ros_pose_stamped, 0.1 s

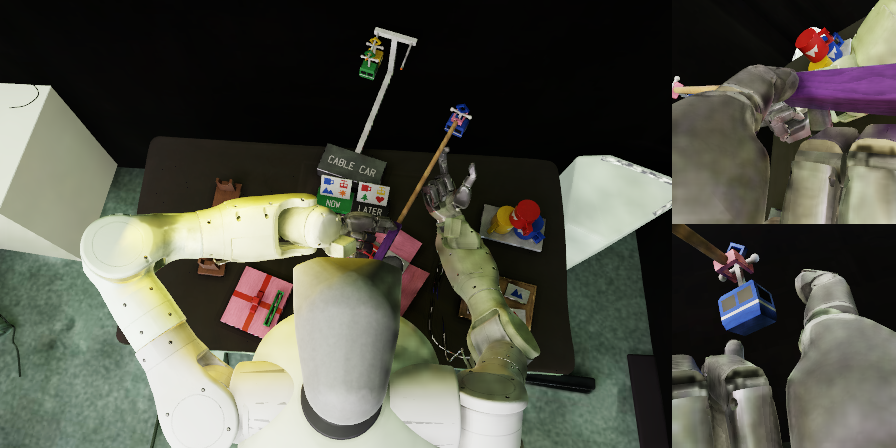R 571 -255 227, 42 -14 90, -64 -75 18, 62, tips -39 -60 204, -36 -132 203, -15 -76 100, 4 -80 92, 22 -87 79. L 362 -91 310, 3 -100 -9, -3 9 -100, 16, tips -31 92 191, -31 117 192, -12 79 98, 5 80 91, 25 86 80. Camera 5 4 1310, 34 2 -94, 4 -100 -1
right_pose: {position: {x: 0.5709, y: -0.2548, z: 0.2269}, orientation: {x: 0.225, y: 0.011, z: 0.908, w: 0.353}}
right_gripper: {position: 0.0624}
right_thumb: {thumb_x: -0.0388, thumb_y: -0.0602, thumb_z: 0.2038}
right_index: {index_x: -0.0363, index_y: -0.1317, index_z: 0.2034}
right_middle: {middle_x: -0.0155, middle_y: -0.0757, middle_z: 0.0996}
right_ring: {ring_x: 0.0037, ring_y: -0.0803, ring_z: 0.0924}
right_little: {little_x: 0.0220, little_y: -0.0873, little_z: 0.0791}
left_pose: {position: {x: 0.3622, y: -0.0907, z: 0.3104}, orientation: {x: -0.021, y: 0.737, z: -0.676, w: 0.003}}
left_gripper: {position: 0.0163}
left_thumb: {thumb_x: -0.0308, thumb_y: 0.0916, thumb_z: 0.1914}
left_index: {index_x: -0.0308, index_y: 0.1166, index_z: 0.1919}
left_middle: {middle_x: -0.0123, middle_y: 0.0792, middle_z: 0.0976}
left_ring: {ring_x: 0.0053, ring_y: 0.0802, ring_z: 0.0912}
left_little: {little_x: 0.0245, little_y: 0.0856, little_z: 0.0803}

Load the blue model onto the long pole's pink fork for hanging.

right_pose: {position: {x: 0.5709, y: -0.2548, z: 0.2269}, orientation: {x: 0.225, y: 0.011, z: 0.909, w: 0.352}}
right_gripper: {position: 0.0655}
right_index: {index_x: -0.0363, index_y: -0.1316, index_z: 0.2034}
left_pose: {position: {x: 0.3744, y: -0.0895, z: 0.3055}, orientation: {x: -0.034, y: 0.736, z: -0.676, w: 0.015}}
left_gripper: {position: 0.0000}
left_thumb: {thumb_x: -0.0310, thumb_y: 0.0910, thumb_z: 0.1918}
left_index: {index_x: -0.0307, index_y: 0.1163, index_z: 0.1918}
